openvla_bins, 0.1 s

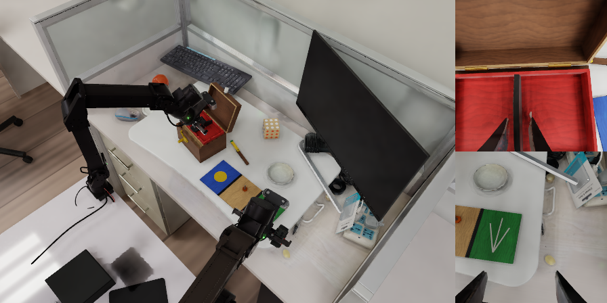R 119 197 996, 42 -2 91, 80 48 -36, 62. L -98 -93 1281, 41 27 87, 61 64 -48, 21. Camera 1063, 0 -61 -79

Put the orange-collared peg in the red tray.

128 128 128 128 128 128 185 128 126 124 128 128 129 65
